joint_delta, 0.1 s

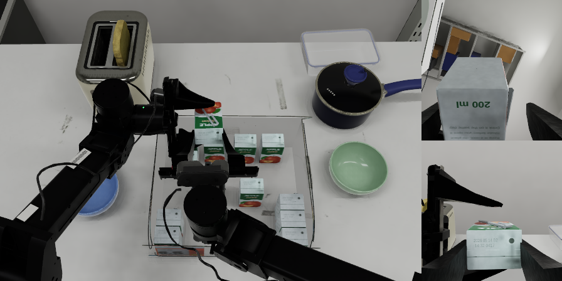R joints 62 98 76 17 59 4, 350 16 269, 100 0 -2, 0 -100 1, 50. L joints -18 103 79 28 72 -111, 386 14 263, -2 -100 0, 36 -1 93, 73. Camera -24 6 898, 50 1 -87, 0 -100 -1

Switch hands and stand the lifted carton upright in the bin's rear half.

R493490505469497519489 L516491492489515504501
